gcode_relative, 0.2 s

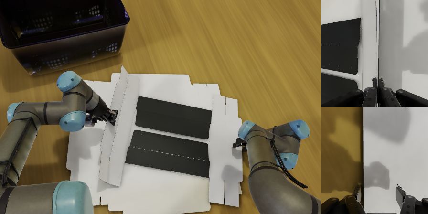R 453 -593 32, 8 35 -93, 21 91 36, 62. L 568 -1 91, -11 -45 -88, 20 86 -47, 3. Camera 136 -5 1114, 43 -18 -88, -8 -98 16

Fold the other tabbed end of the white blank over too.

T1 G91 G1 X-0.3 Y-0.6 Z-1.6 A0.0 B0.0 C0.0 S62.1
T2 G91 G1 X0.0 Y0.0 Z0.0 A0.0 B0.0 C0.0 S0.0
